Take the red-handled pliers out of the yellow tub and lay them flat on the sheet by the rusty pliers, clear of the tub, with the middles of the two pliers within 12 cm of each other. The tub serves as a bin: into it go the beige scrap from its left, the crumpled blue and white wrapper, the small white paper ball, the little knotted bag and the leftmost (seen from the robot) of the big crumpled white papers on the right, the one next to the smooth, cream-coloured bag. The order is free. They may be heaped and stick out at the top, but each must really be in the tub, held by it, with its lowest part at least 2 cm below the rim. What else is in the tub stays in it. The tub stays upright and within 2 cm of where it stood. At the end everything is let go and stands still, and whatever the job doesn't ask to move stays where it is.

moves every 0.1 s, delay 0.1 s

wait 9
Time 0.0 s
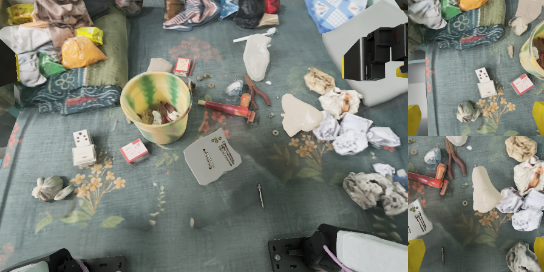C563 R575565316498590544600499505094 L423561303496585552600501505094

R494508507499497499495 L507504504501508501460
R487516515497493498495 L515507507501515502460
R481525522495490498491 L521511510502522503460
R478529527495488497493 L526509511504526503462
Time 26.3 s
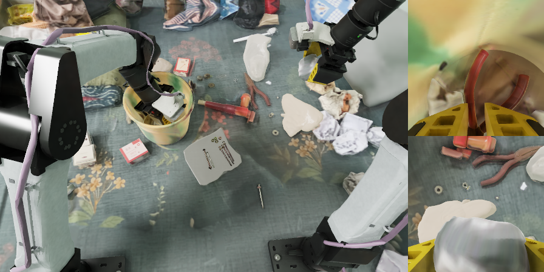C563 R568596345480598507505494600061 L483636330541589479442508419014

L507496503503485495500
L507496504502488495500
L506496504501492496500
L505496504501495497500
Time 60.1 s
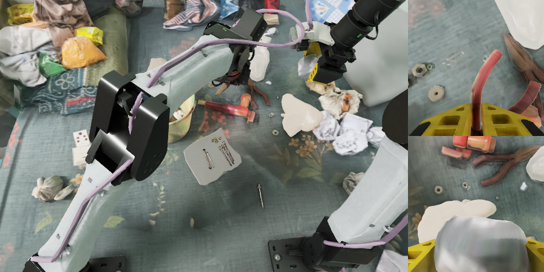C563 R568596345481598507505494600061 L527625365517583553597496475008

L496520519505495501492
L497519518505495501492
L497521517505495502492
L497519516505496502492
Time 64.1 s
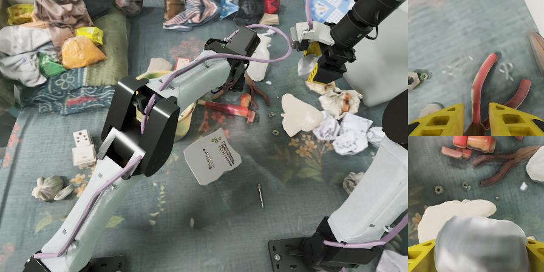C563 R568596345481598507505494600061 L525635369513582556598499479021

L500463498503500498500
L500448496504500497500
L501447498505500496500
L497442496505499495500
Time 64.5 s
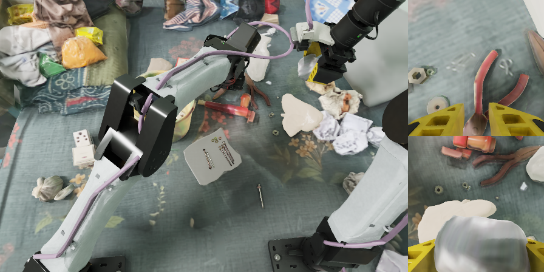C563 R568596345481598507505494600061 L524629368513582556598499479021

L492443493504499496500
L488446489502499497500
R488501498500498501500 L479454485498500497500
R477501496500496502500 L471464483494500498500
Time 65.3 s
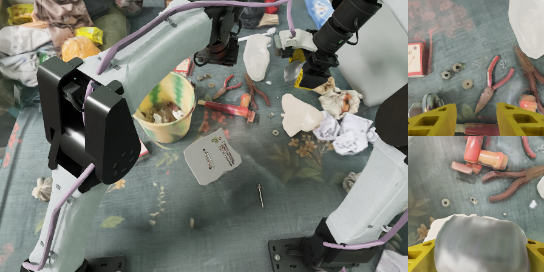C563 R557600342478598501498499600061 L512604363517583553598491482034

R454489495505495507500 L461485478491501498500
R453491493504495507500 L461487478492502498500
R453492494504495507500 L459490479493502497500
R453493493503495507500 L460493480493502497500
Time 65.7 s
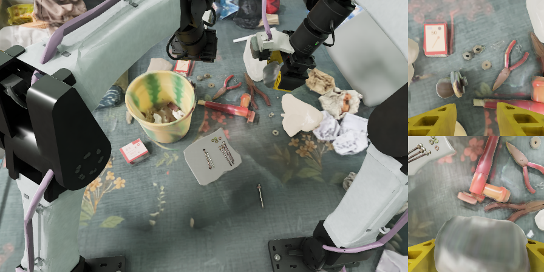C563 R545599340475597501492497600061 L500600358518587547598488485034

R453492493504495507500 L461496480494502497500
R453491493504496508500 L462497481494502496500
R454492493503496508500 L462498480495503496500
R453491494503495508500 L462496481495503496500
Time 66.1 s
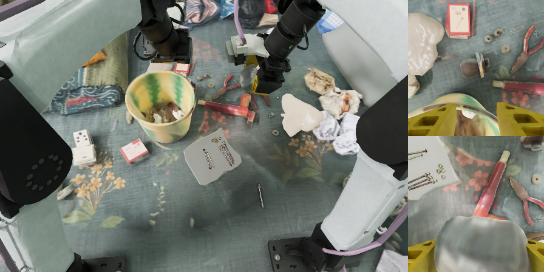C563 R529600338470595499484496599061 L485599352520589540598484489034

R453492494503495508500 L462496481495503496500
R452493495503495508500 L463496481496503496500
R451494496503495508500 L464498479495503496500
R451495498502495508500 L464499478494504496500
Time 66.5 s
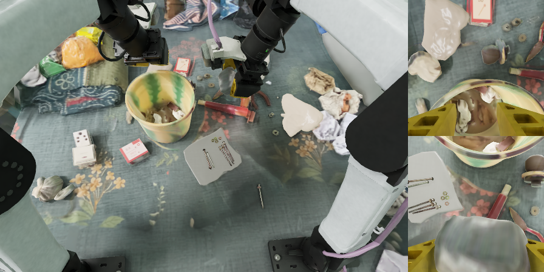C563 R515599334466594498477494597061 L471599348523590536597479491034

R450498498501495508500 L464499478494504496500
R450501498500495508500 L464499477494504496500
R451501497500495508500 L464500476494504496500
R450500497501495508500 L465499476494504495500
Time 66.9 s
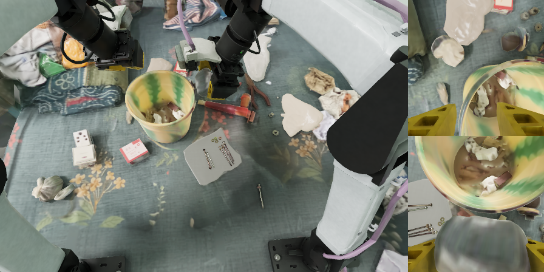C563 R503599332462592496472492596061 L460598344525591532597476494034

R450498497501495508500 L465500475494504495500
R449499496501494508500 L465501475493504495500
R449500496500494508500 L466501474493504495500
R450501495500494508500 L467501474493505495500
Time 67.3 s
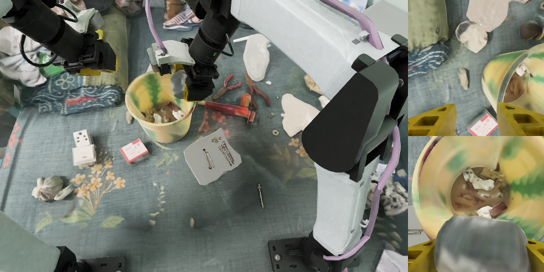C563 R487599330457590494465489593061 L444598338528592527596472497034

R454509494498494506500 L468502475493505494500
R457516494497494505500 L468503477493505494500
R468527495494497501500 L478515483494504495500
R479536496491499498500 L488529490495505495500
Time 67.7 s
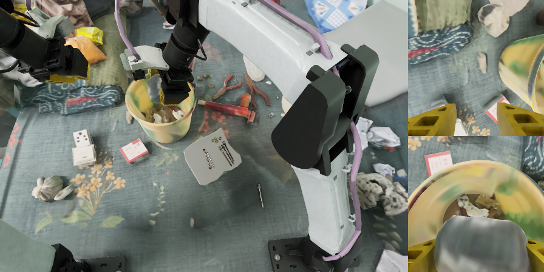C563 R476603329455589491460489591061 L433598333531592523595469499034

R488526497492500498500 L503543496495505495500
R493513498495500499500 L512550502496504496500
R495500497 L512537505498503497500
R495495497 L513532509501503498500
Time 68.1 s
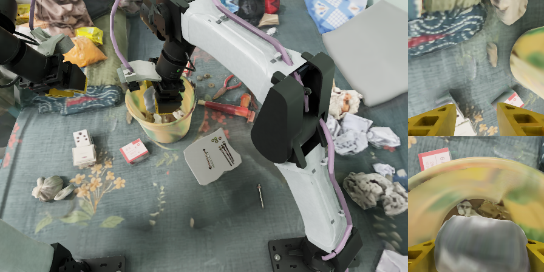C563 R473612329458590485459496591061 L431608331533593518594467499034

R495497497 L512528510502502498500
R495497497 L512532507
R495498497 L510526504499500497500
R496499498 L509523504499500497500
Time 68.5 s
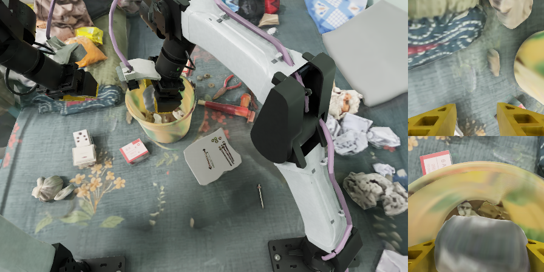C563 R473610329457589485459496591061 L434615333533592519594467496034

R498502498 L509521503499500497500
R499502499 L509522502498500497500
R500502500 L510522501497501497500
R500502501 L509521500497501497500
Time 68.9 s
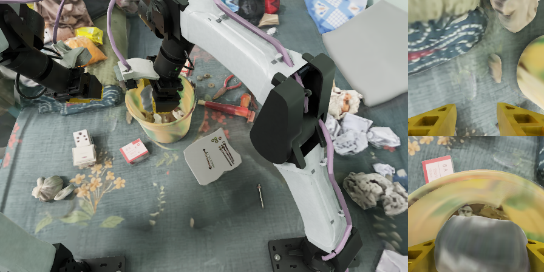C563 R472610328457589484459496591061 L435619334533592520594467496034

R500502501500500500506 L509520499497500497500
L509520498497500497500
L509520498497500497500
L507517498497500497500
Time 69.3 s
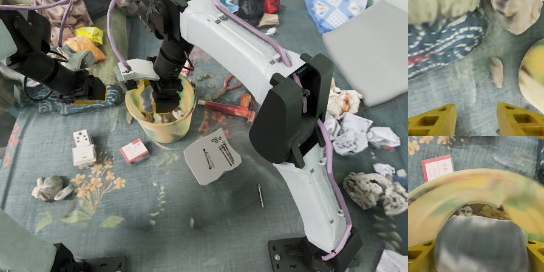C563 R472611328457589484459497591060 L436621335533592521594467496034

L506515497497501497500
L506513497497501497500
L506512496497501497500
L506512495497501497500
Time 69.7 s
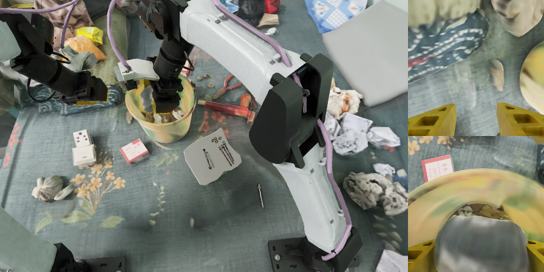C563 R472611328457589484459497591060 L436622336533592521594467496034

L506512495496501497500
L505511495496501498500
L504506497
L502502498
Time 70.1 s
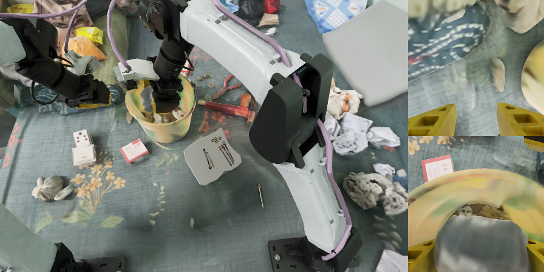C563 R472611328457589484459496591060 L437625335535592518594465497034

hold
hold
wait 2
R502509500499500500508 L509505500499498504500
R502518501 L519512500498497509500
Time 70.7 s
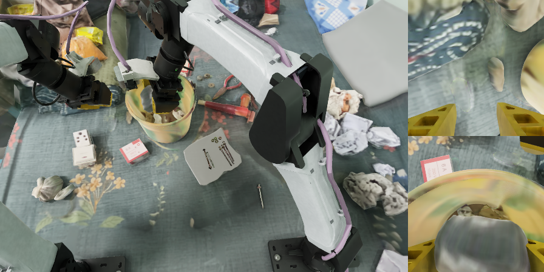C563 R472612328457589484459497591060 L438625335535592518594465497034

R503526502499500499500 L527520500497496514500
R500524505 L528521503498494517500
R498520507503500502500 L516523508500493514500
R498519507503500502500 L505526511502493510500
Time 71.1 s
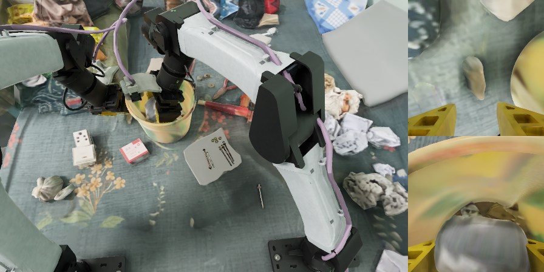C563 R473621326460589480459502591060 L450632333527596513596474497034

R498513507504500503500 L497527511502494506500
R498510507504500503500 L493525509501495505500
R498504506503500502500 L494514508502496504500
R498496507504500503500 L494506507502497503500
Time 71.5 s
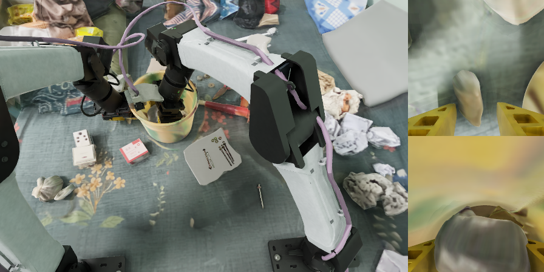C563 R473629326460589480459502591060 L452639334522597513598478501034

R498493506503500502500 L493505507502498503500
R499493505503500502500 L493504507502498503500
R500492504502500501514 L494505507502498503500
R500492504502500501510 L494505507502498503500
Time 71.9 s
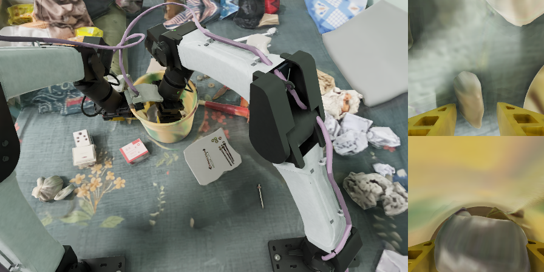C563 R472629327459589481459500591063 L452639334522597513598478501034

R501493503 L494504507502499503500
R501493503 L494505507502499503500
R500493503 L494505507502499503500
R500493503 L494505507502499503500
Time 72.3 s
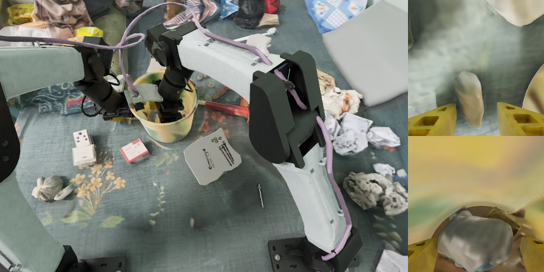C563 R472629327458589481459500591071 L452639334522597513598478501034

R500493503 L494505507502499503500
R500494502 L494505507502499503495
R501495501 L494505507502499503495
R500496500 L494505507502499503495
L495504505501499503495
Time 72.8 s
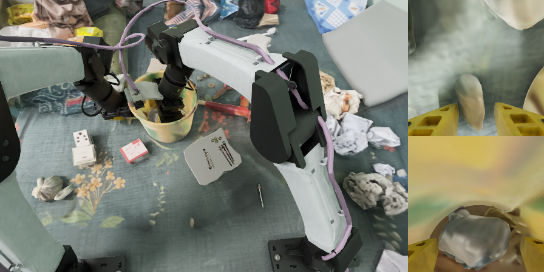C563 R472628328458589482459498591071 L452639334521597514598478501030

L495504504501499503495
R501502499 L496504503501499502495
R501502500 L497504503501499502495
L498503502500499501495
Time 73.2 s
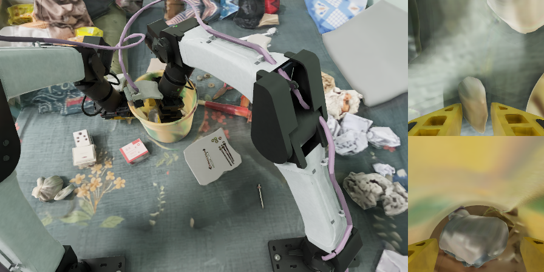C563 R472627328457589483459498591071 L451640335520597515598480502022

L499503501500500501495
L499503501500500500495
L500503501500500500495
L500502501500500500495
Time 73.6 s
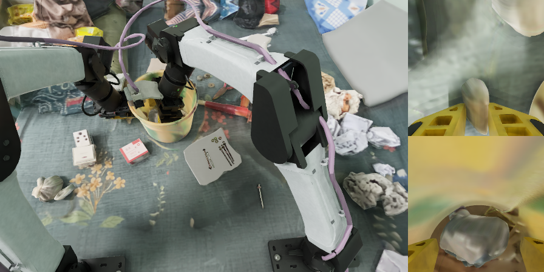C563 R472627328458589482459498591071 L450640335518597515598481502017

L501502500500500499495
L501502500500500499495
L501502500500500499495
R500487500501500501500 L501502500500500499508
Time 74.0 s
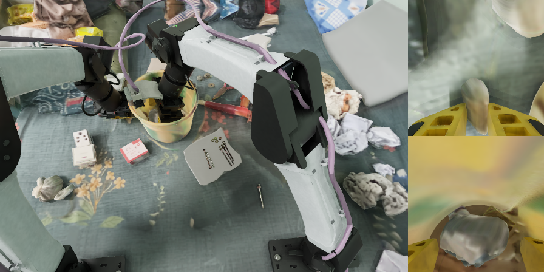C563 R472627328458589483459498591071 L450640335518597515598481502016

R500472500503500503500 L501502500
R500458500505500504500 L501502500
R500448500506500505500 L502502500
R499444500506500505500 L502502499
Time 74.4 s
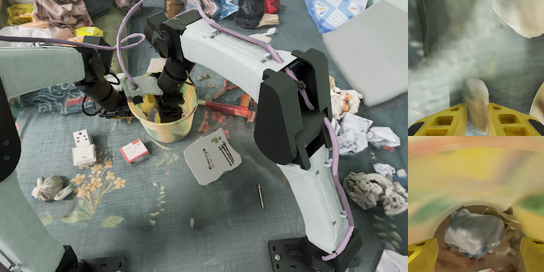C563 R472618328455588486459494591071 L450640335518597515598481502016

R500459499504500504500 L502502500
R506465496503500503500 L501502500
R511467494503500502500 L501502500
R511470495503500503500 L501502500
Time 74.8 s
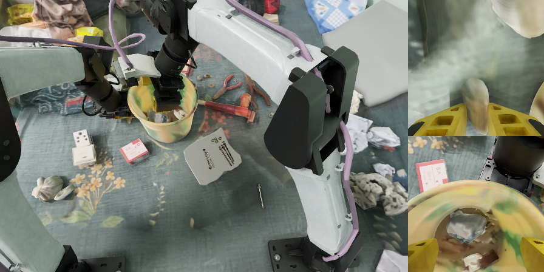C563 R472606329451587491459487590071 L450640335518597515598481502016

R518474495501508501500 L502502499
R525481494498515498500 L502502499
R534492492494522496500 L500495498
R538497494494525495500 L499488497
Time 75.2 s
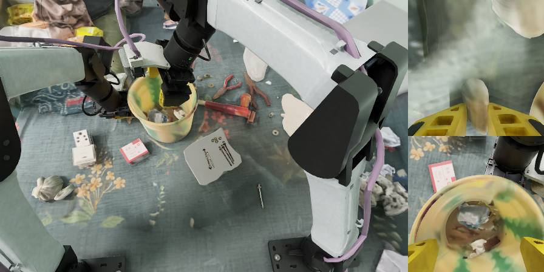C563 R480596326451587495468487594071 L450640335518597515598481502016

R540501495494527495495 L497473495
R540501497495527496495 L494459492
R539502497496527496500 L494460494
R539503497496527496500 L496463495
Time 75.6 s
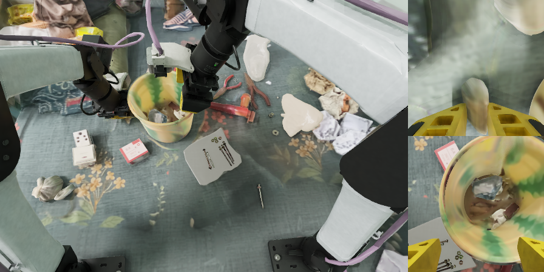C563 R493595323456590500489494599066 L449638335518597514598481503016

R539504497496528496500 L499469496
R540505497496528496500 L500474496
R541507497497528497500 L500475497
R541507496498527497500 L500475498
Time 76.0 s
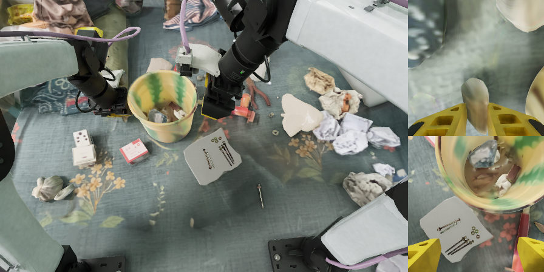C563 R507595320461592507515499599066 L449636334518597513598481504016

R541509496500527497500 L500477500503502499500
R540509497501527498500 L500484500
R540511497501527498500 L501494499
R540511498501527498500 L501501497
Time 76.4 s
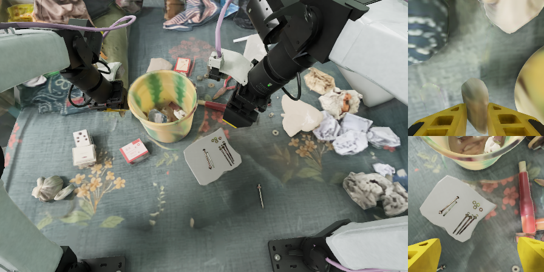C563 R521596317468593515540499592066 L449629335519597517598481501016

R540511499501526497500 L501503498
R541512498501526497500 L501503499
R542512498501526497500 L500503500
R542513497501527497500 L500503500
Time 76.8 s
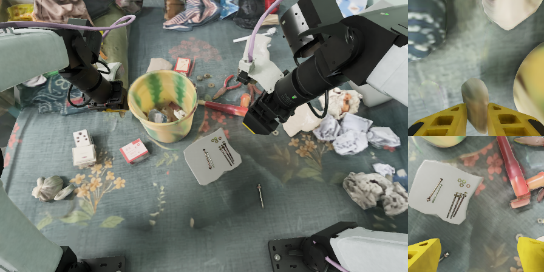C563 R535598314476594523562497579066 L449629334519597516598480501016

R542512497501526497500 L500503500
R542512496501526497500 L500503500
R542512496500526498500 L500503500
R542513495499526499500 L500503500
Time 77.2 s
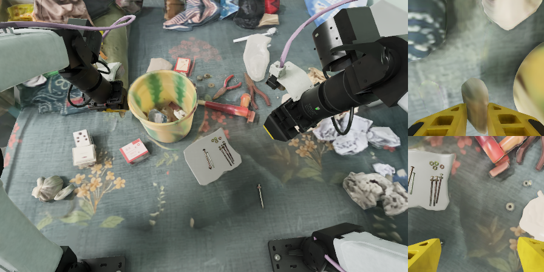C563 R549600312485595528580495560066 L449629334519597516598480501016

R542513495498526499500 L500502500
R542514494497525499500 L500503500
R542514493497525499500 L500503499
R543514491496524500500 L500503499
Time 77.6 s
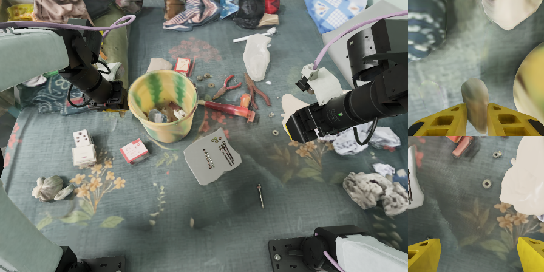C563 R565602310495595530594495534066 L449629334519597516598480501016

R542515489496524500500 L500503499
R542514489496524500500 L500503499
R541515488496523499500 L500503499
R541514489496523499500 L500502499
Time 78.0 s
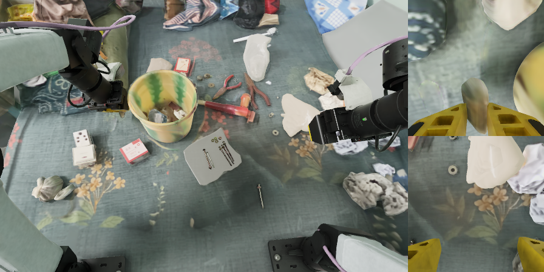C563 R578604307501596528599495512066 L449629334519597516598480501016

R541515489496523499500 L500502499
R541515489496524500500 L500502499
R542517490495524500500 L500502499
R542518491495524500500
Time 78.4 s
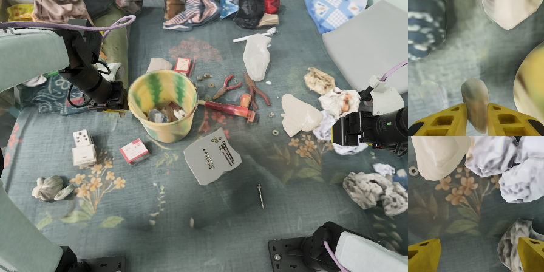C563 R592605303508597525599495487066 L449629334519597515598480501016

R543517492495524500500
R544515494497524499500
R546512495498524499500
R547510498499524498500
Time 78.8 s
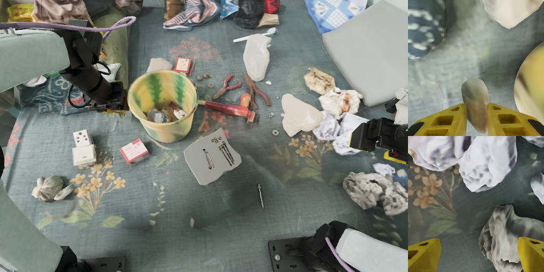C563 R606610298512598515591495460066 L449629334519597515598480501016

R534506502500517497500
R531506502500515497500
R529506500499514498500
R532507499499516498500
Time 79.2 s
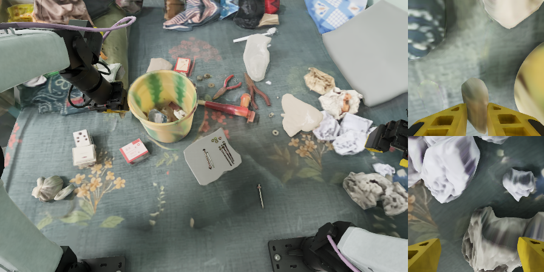C563 R615611296515598512584494447066 L449629334519597515598480501016

R525507501499512498500
R520507502499510498500
R519506502500509498500
R520506501500509498500
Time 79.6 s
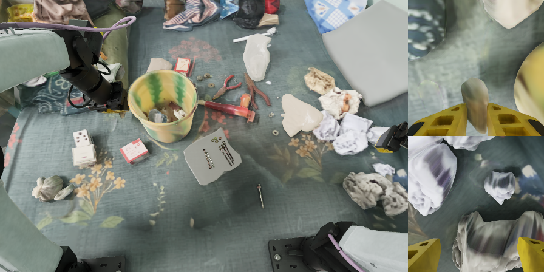C563 R621611295516598509578493437066 L449629334519597515598480501016

R519507501499509498500
R517506502499508498500
R516506502499507498500
R516506501499507498500
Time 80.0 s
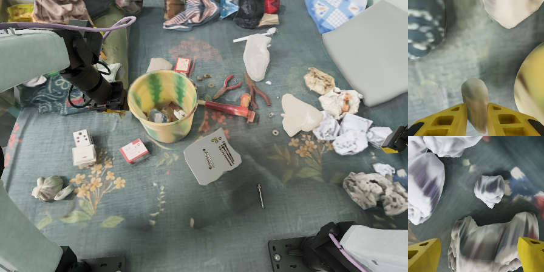C563 R625612294517598507573492432066 L449629334519597515598480501016

R516506501499507498500
R513506502500505499500
R510506503500504499500
R508506503500503499500
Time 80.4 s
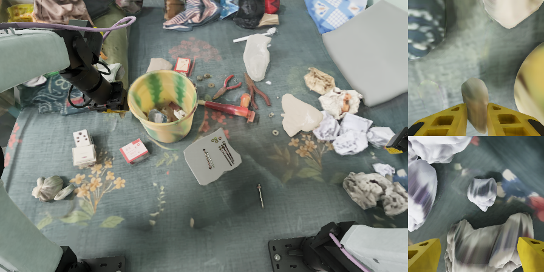C563 R627612294517598506570492429066 L449629334519597515598480501016

R507506504
R507506504
R507506504
R506505503
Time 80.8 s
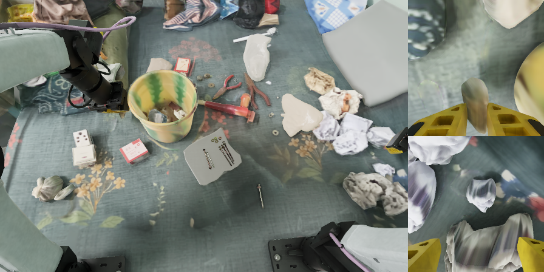C563 R628613294517598505569492428066 L449629334519597515598480501016

R504502502
R503500501
hold
hold
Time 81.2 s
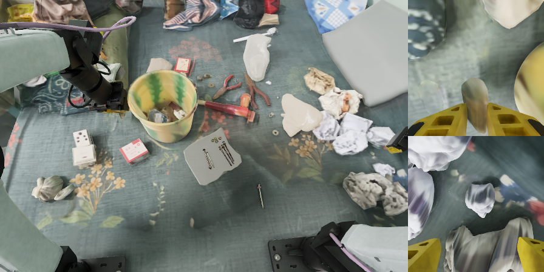C563 R629613295519598505568491428066 L449629334519597515598480501016

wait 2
R502512501 L498486498
R505525502 L495472496
R506533502 L493458494
R504538500 L491445495
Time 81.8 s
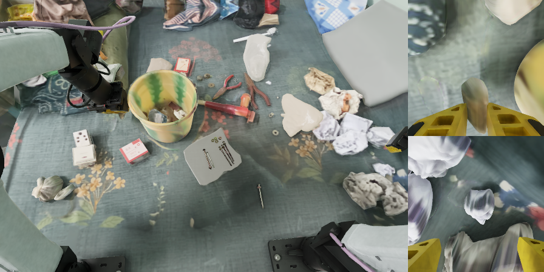C563 R631618296519598505568491427066 L448627333519597513598480502015

R504535501 L491438493
R503524502 L494451492
R503526502 L497454489
R503530502 L499456487
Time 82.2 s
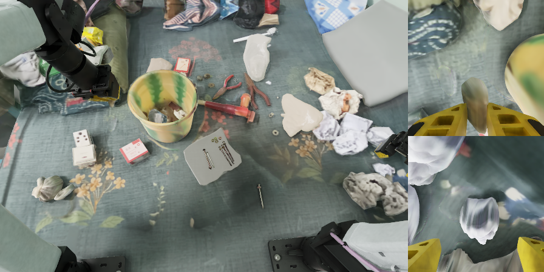C563 R633626296519598505567491427066 L446615333519597516598480503015

R502532500 L503459491501495502500
R500530499 L506464494504490504500
R500518499 L509473494506483506500
R499510499 L512478496507479508500
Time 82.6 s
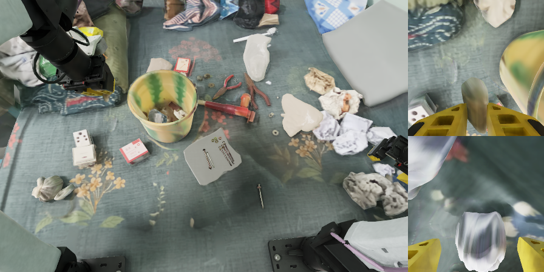C563 R634634297519598505567491426066 L447606332515597517598483509015

R497507498 L514484499508475509500
R495507497 L513487503509473509500
R493507496498498502500 L512489506510471510500
R493506496498498502500 L511489507511470510500
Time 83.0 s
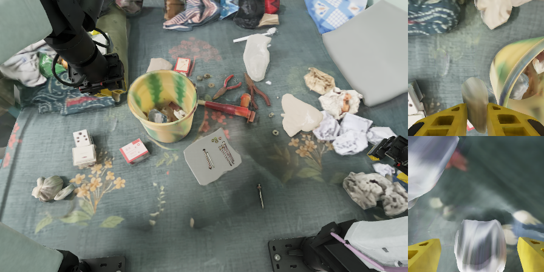C563 R635635297520598506567491426066 L454605330503597522596491527015

R495504497499498501495 L510488507512470510507
R497502498499499501495 L509488506512469510500
R498501500500499500494 L509489506512469510500
R500499501500500500494 L509490507511469511500
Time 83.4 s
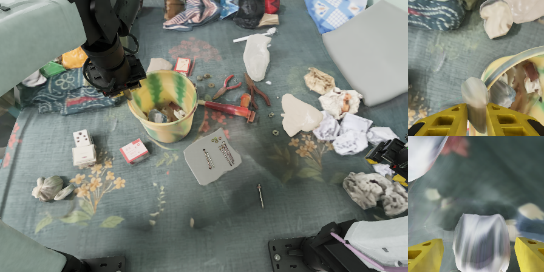C563 R633636296519598505568490427060 L460604331488595529587496549015

R500499501500500500494 L509491509511469511500
R500499501500500500494 L508492507510469511500
R500499501500500500494 L506494503510469512500
R500499501500500500494 L505494501509470512500
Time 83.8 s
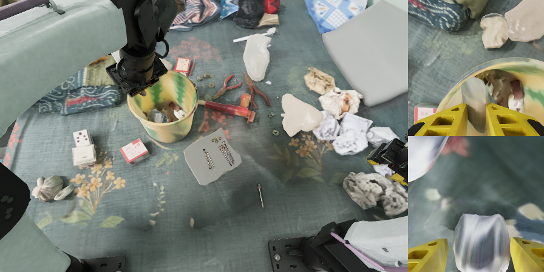C563 R634636296519598505568490428051 L466604334473591532572497570015

R499494500500500500494 L503496500509470512500
R498489500500500500494 L501497499509470513500
R498479499501500500494 L499500497507474512500
R497469499501501499494 L500503496506478512500
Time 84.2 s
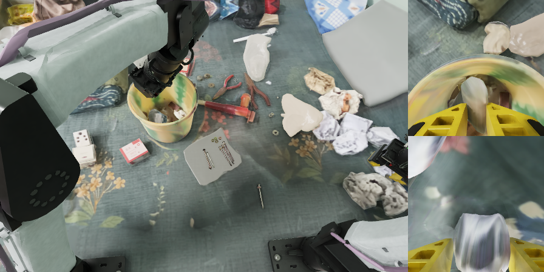C563 R633636295517598503568490428042 L471606336458586529551496586015

R497458500502501498494 L498514494503485510500
R496452500502501498494 L498523495501491509500
R496464499502501499494 L495528495500495508500
R495479498501500500494 L494530497500497507500
